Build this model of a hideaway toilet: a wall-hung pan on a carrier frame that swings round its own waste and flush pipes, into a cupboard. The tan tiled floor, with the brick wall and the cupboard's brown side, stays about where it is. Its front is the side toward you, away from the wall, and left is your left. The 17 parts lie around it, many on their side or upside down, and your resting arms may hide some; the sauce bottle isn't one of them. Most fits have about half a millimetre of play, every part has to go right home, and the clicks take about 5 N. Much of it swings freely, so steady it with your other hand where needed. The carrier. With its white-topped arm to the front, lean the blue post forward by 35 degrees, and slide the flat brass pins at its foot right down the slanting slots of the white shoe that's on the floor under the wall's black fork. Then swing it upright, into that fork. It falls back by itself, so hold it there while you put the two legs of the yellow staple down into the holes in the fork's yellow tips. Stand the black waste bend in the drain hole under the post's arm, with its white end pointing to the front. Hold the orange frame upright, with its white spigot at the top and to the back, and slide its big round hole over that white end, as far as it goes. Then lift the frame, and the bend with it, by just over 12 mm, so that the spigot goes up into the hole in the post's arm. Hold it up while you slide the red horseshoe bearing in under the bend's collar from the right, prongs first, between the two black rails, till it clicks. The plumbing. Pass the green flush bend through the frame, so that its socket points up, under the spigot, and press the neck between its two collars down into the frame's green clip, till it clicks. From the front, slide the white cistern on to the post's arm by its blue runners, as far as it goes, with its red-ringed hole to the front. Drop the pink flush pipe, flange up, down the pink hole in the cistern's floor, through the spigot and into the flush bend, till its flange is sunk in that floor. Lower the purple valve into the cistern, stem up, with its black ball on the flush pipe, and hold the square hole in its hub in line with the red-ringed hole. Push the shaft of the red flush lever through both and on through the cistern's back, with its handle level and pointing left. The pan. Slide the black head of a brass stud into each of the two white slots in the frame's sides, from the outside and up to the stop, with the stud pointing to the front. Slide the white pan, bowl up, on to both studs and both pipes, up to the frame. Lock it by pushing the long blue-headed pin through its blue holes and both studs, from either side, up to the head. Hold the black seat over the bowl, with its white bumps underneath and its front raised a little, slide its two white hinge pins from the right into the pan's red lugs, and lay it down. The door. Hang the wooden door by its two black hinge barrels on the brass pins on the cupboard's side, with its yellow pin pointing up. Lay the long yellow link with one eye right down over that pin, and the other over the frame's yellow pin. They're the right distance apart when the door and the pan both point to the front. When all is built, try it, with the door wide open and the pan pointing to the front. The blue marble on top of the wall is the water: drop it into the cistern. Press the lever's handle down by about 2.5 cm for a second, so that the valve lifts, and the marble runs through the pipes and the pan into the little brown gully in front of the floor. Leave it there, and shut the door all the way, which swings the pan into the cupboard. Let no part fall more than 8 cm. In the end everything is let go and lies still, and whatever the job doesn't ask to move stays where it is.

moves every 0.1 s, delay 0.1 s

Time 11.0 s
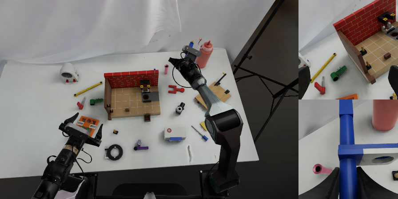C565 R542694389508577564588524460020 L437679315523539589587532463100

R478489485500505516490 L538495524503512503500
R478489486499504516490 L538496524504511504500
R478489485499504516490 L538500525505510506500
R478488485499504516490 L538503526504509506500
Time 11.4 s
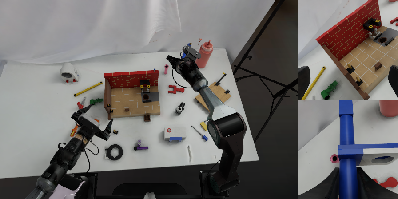C565 R535689385499577563580538454020 L449680322534540585579537451100

R478488485499504516490 L535505525504507506500
R478487484498504516490 L532510524504505507500
R477487483498504517490 L531516523504504509500
R478487484498503516490 L529517522504504509500
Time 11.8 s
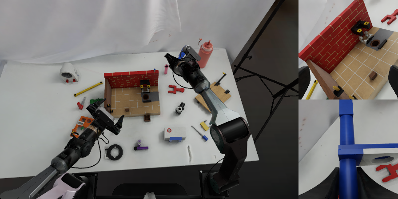C565 R529683380489577563570551450020 L460686330538543582570545444100

R478487483498503516490 L525522520504502510500
R477486483498503516490 L522527517504502510500
R478487483498503516490 L519528515504501510500
R476483481497503518490 L513530510503500508500
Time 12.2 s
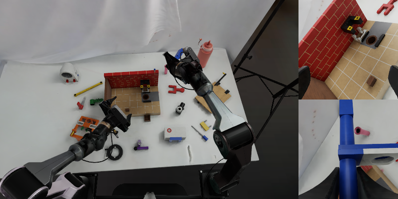C565 R522677375478576562558561446020 L468696336536547581560555442100

R474480478496503520490 L509531507503499507500
R479485483497503516490 L505522504502499504500
R479484482497503516490 L501519500502499502500
R478482479496503518490 L499520496501499501500
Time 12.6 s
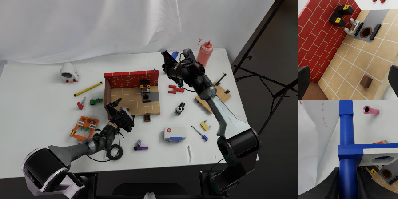C565 R515669368467572560544569442020 L470705338532548582555561443100

R482486483496502515490 L499517496
R480483481496501516490 L501509497
R479481479495501517490 L502503498
R482485482496502515490 L502501498
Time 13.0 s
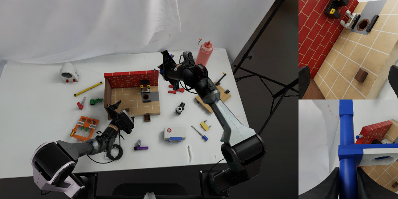C565 R510662362456568558531572438020 L469710337530548582555562444100

R481482480495502516490 L502501498
R480480477495501518490 L502501498
R483483481495501515490 L502501498
R483481479495501516490
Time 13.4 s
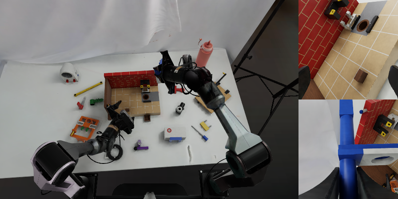C565 R504654355446563556518574435020 L469710337530548582556561444100

R482479477494501518490
R485482480494500515490
R484480478494500516490
R483479476493500518490
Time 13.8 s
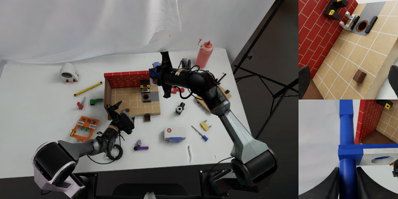C565 R499646347436556553505572431020 L470710337531548582556561444100

R485483479493500515490
R484505486493498511490
R484527491492497507490
R485535495493496504490
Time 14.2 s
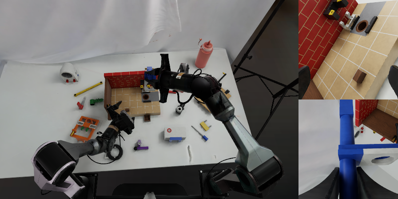C565 R495642340428550548497567426020 L470710337531548582556561444100

R487539498494497502490
R489542502496498501490
R490549504495499500490
R493538505496500499490
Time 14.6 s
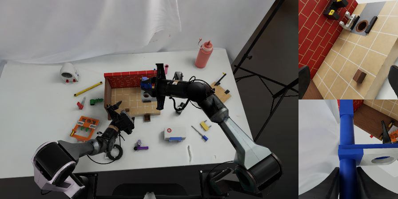C565 R492653337424551541500562422020 L470710337531548582556561444100

R495539503496500499490
R496542501496501498490
R497547501495501498490
R498537502496501498490
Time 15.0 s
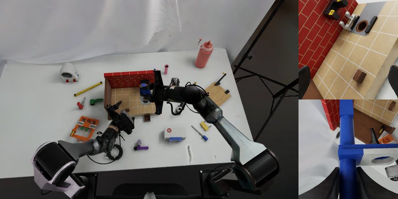C565 R490664336424554537503559420020 L470710337531548582556561444100

R499533502496501498490
R500531502497501498490
R500532501496502498490
R500531501496502498490
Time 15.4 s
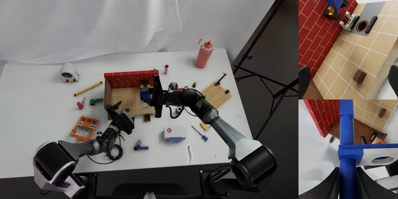C565 R490672335425556535504557418020 L470710337531548582556561444100

R500524501497502498490
R501520505498502499490
R501518508498502499490
R501518510497502499490
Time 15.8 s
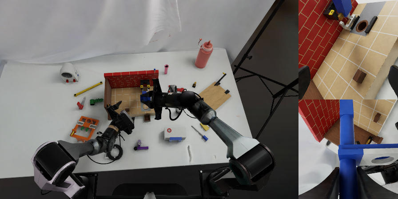C565 R490676335425557535505556418020 L470710337531548582556561444100

R502517510497502499490
R502516512498502499490
R502513512
R502511511
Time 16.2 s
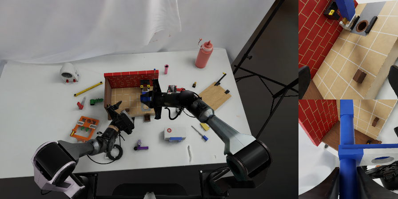C565 R490680336426558534506555417020 L470710337531548582556561444100

R502509508
R501507506
R501507505498502500490
R501507505498502500490
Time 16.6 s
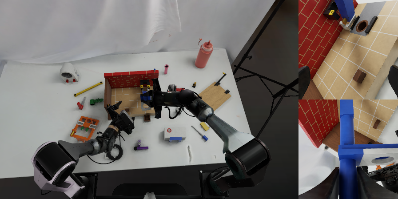C565 R490680337426558534506556417020 L470710337531548582556561444100

R501507505498502500490
R501506504
R501503503
R501501503
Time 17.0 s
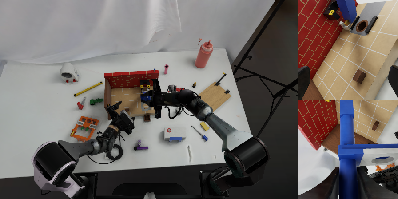C565 R490682338426559533505554416020 L470710337531548582556561444100

R500500502
hold
hold
hold
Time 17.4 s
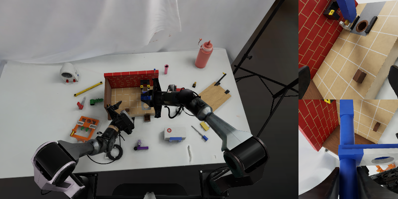C565 R491682339427559534505554416020 L470710337531548582556561444100

hold
R500500501501500499490
R500501503503500499490
R500501502
hold
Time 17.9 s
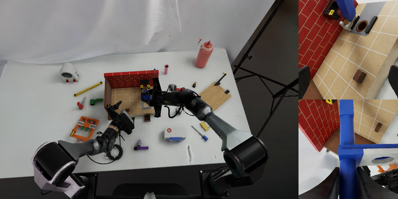C565 R491682340427558536504556417020 L470710337531548582556561444100

R499502499
R499502498
R499502498
R500502498
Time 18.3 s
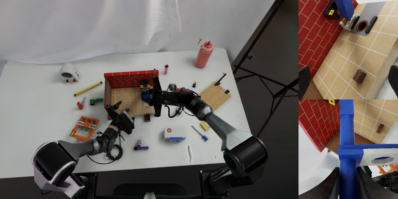C565 R491682340427558536504556417020 L470710337531548582556561444100

R500502499
hold
hold
hold
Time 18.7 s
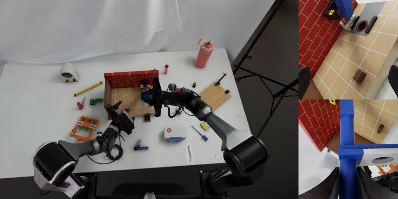C565 R491682340427558536504557418020 L470710337531548582556561444100

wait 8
R500500503
R500501506
R501501508500500499490
R500499509
R500497511
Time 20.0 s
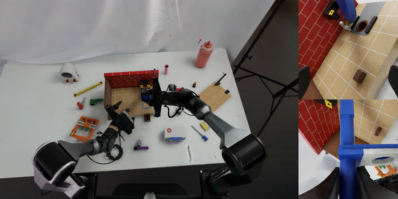C565 R491684341428559535505556417020 L470710337531548582556561444100

R501497510
R501497507
R501496505
R501495503
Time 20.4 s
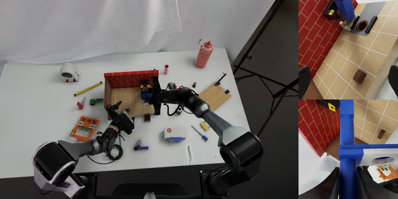C565 R490685343428560536505556417020 L470710337531548582556561444100

R501495503
R501495503
R501495503
R501496502
R501497501
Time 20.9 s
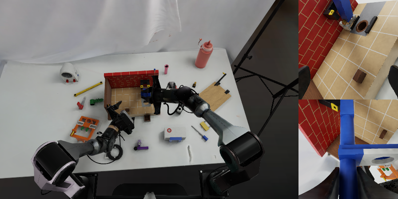C565 R491684344428559536504556417020 L470710337531548582556561444100

hold
hold
hold
hold
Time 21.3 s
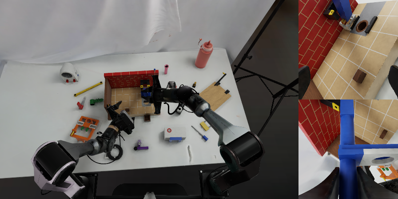C565 R491684344428559536505556418020 L470710337531548582556561444100

R500500500
R500500499
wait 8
R500500499
hold
hold
hold
hold
R500499499
R500499499501500501490
hold
hold
hold
hold
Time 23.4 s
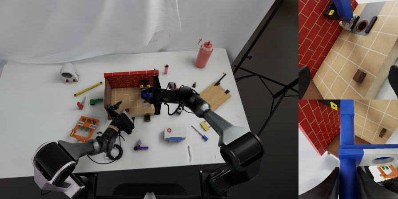C565 R491684343427559536505556417020 L470710337531548582556561444100

hold
hold
hold
hold
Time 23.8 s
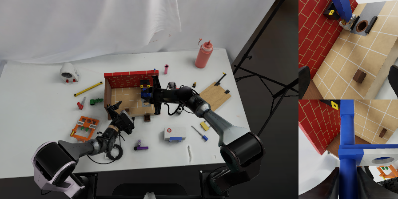C565 R491684343427558536505557418020 L470710337531548582556561444100

R500499501
hold
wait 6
R500499503
R501498504
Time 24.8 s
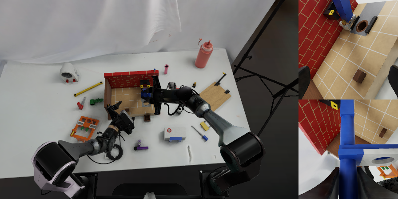C565 R491684343427558536505556418020 L470710337531548582556561444100

R501498504
R501499503
R501500502
hold
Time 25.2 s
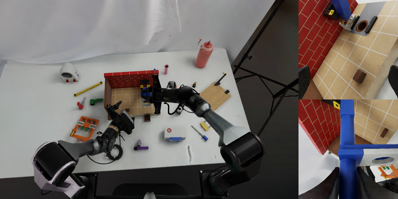C565 R491683344427558536505557418020 L470710337531548582556561444100

hold
hold
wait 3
R499504501
R499506501
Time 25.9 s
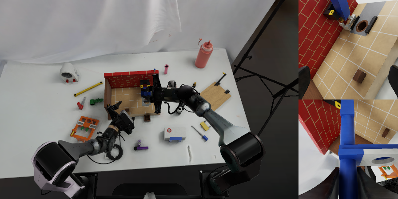C565 R491683344427558537504557418020 L470710337531548582556561444100

R499507502
R499507503
R499508503
R499508504
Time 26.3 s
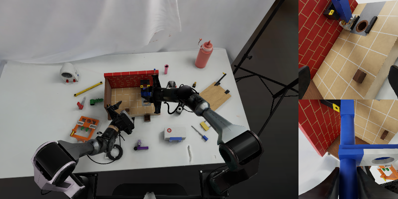C565 R491685345427559536505557418020 L470710337531548582556561444100

R499506503
R499504501
R499502500
hold
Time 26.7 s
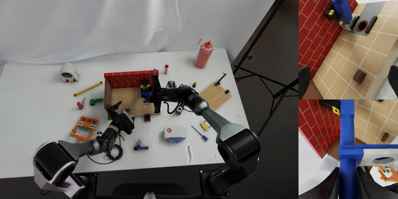C565 R491686346427558536505557418020 L470710337531548582556561444100

R499502499
R499502499
R500502499
R500502499
hold
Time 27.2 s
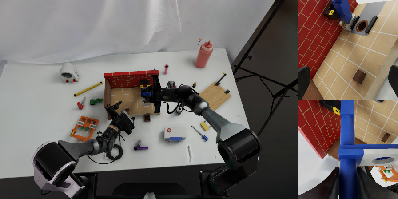C565 R491686346427558536505557418020 L470710337531548582556561444100

hold
R500503501
R501505503
R501507504
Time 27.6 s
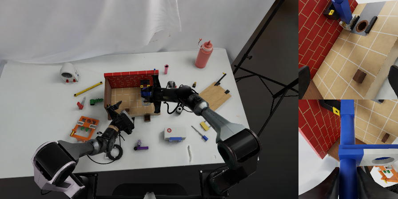C565 R491686346427558536505557418020 L470710337531548582556561444100

R500508504500501499490
R501508504
R501508504
R501506503
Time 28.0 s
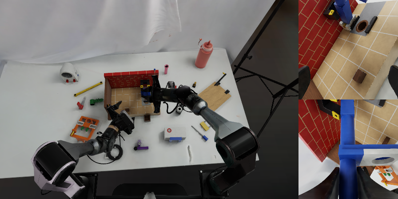C565 R490689347428558537505558418020 L470710337531548582556561444100

R501504502
R501503501
R501503501
R501503501
R501503501
R501503501
R501503501
R501502501
R501502501
R501502501
R501502501
R501502501
R501502501
R501502501
R501502501
hold
hold
hold
R501501500
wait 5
R500500500500500500517
R500500500500500500517
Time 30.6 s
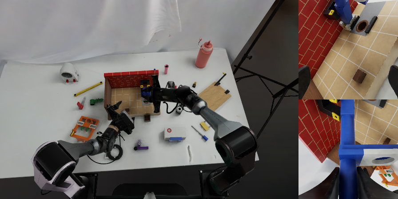C565 R490689348428558537504558418021 L470710337531548582556561444100

R500500500500500500513
R499495499
R499496499
R499496499
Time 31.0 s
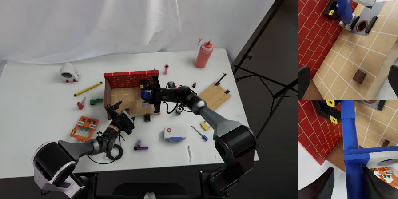C565 R491690348428559537504557418035 L470710337531548582556561444100

R499496499
R499496499
R499497499
R508490495 L496490506499495496500
R515484490 L492479511498491493500
R521480485503497498538 L491466514497488488500
R521479481505493496538 L491457515496486484500
R513485483503493497523 L494468511497490487500
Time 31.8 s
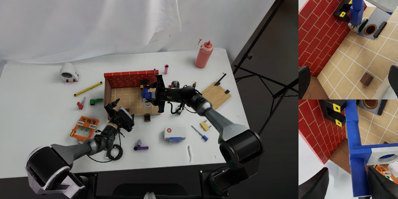C565 R496687347429559539505560420059 L468704339528547584565555447100

R507493484505489494505 L496467508496492486500
R503498485507486492500 L498462506496493483500
R501499487506488493500 L499467505497494486500
R501498487507487493500 L501464503497496484460
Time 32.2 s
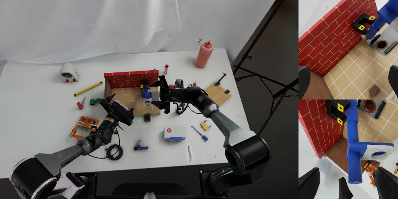C565 R500685344430561537517564425073 L467694341527546585577542452100

R502497487508486492500 L503460500497497483460
R502497488507488493500 L503463500498498485460
R503498487508487492500 L506468499496498483460
R505498487509485490500 L508473499493499481460
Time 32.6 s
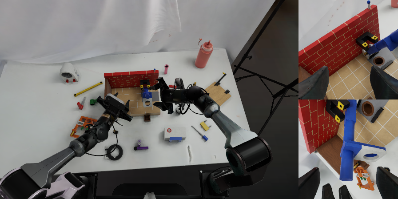C565 R501685342431564534531568434073 L468684341531544584585527455044

R506499486510482488500 L512486499488499480465
R507499485511481488500 L513497500484498480480
R508498486511481488500 L514505499482498481500
R509496488512481488500 L515510500481498482500
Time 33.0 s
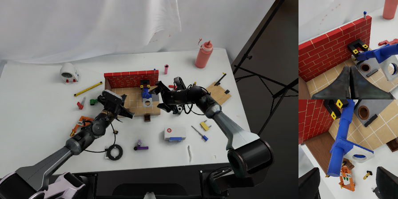C565 R504686338434569529550570448073 L471681341538548579589505454000

R510497488511482488500 L515511500481498483500
R510497489511481488500 L515510499481498483500
R511496489511481487500 L515508499481498483500
R511496489511481487500 L515507499481497482500
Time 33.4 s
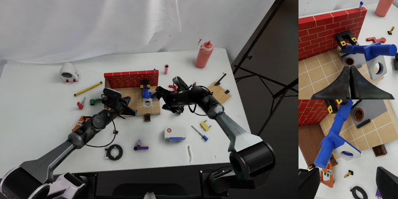C565 R508688335438575525568566468073 L476686340545556569589481458000

R513496490511482487500 L515505498481497482500
R514497490511482487500 L515504498481497483500
R515497491510481487500 L515503498481497483500
R515497491509481487500 L515502497480498483500
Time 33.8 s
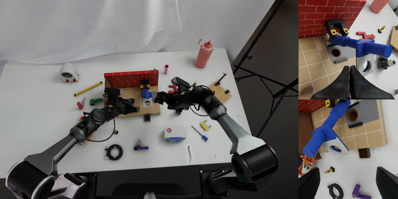C565 R513688333445580523581558490073 L480690339552561559585458469000

R516497491509481486500 L515500497480498484500
R517497491509481486500 L515498497480497483500
R517496492508482487500 L514497497481498484500
R516496493507484489500 L512497497484498487500
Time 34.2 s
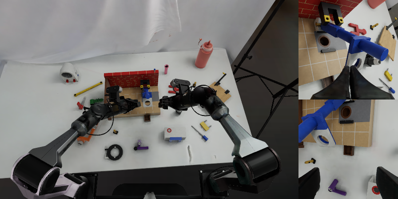C565 R519689331452586520588546513073 L484692338560564548577439484000

R513496494506487490500 L510495498487499488500
R511495495505489492500 L509494499489499490500
R510495495504491493500 L508493499490499491500
R509495495503491493500 L507493499491499491500
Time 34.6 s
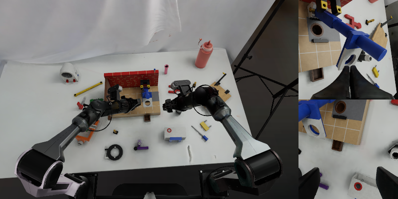C565 R523689330459589519589535528073 L486692337566564540571430495000

R509495496503492494500 L506493499491499492500
R508495496503492494500 L506493500492499492500
R505494497502495496500 L505493501495500494500
R502494497501497498500 L503493501497500496500
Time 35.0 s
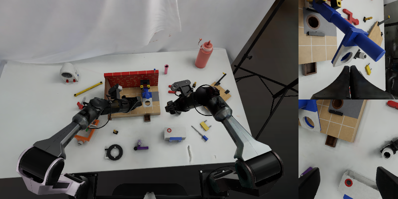C565 R526690329463591519589529536073 L488692336569563536566425503000

R500494498 L503493501499500497500
R500494498 L502493502
R500494498 L502493501
R500494498 L502494501
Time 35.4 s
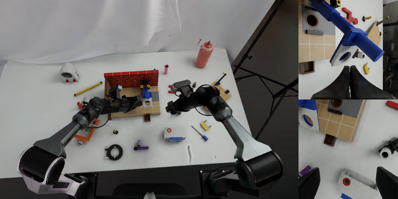C565 R527689329463591519588528537073 L488692337570562535565424504000

R500495498 L501496501
R500497499 L501498501
hold
hold
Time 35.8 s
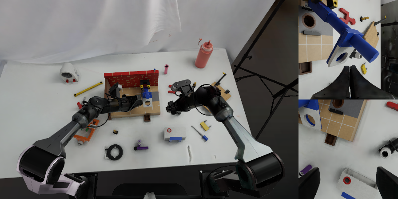C565 R527688329463591519588528538073 L489691337571561535564423504000

R507502499502494495500 L503499498494500496500
R514504497504489491500 L506498497487499491500
R519510497506484487500 L513502497485499490500
R521516497506482486500 L518505499486500491500
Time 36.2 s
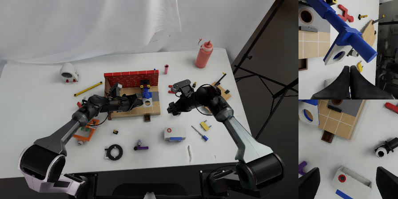C565 R529688328467592519586522546073 L490690337574560531559420511000

R522521496504482486500 L514505500492500495500
R521523497504482486500 L508503499496500498500
R521523498504482487500 L505501497
R520523498503481487500 L504500497
